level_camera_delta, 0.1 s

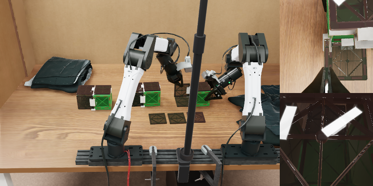R 308 817 1243, -76 64 -7, -10 -1 99, 78. L 196 781 1276, 52 86 2, 4 0 -100, 6. Camera 862, 0 54 84, 100 0 0

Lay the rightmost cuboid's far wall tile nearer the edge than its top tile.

R505503502501501498491 L473475501501496502494
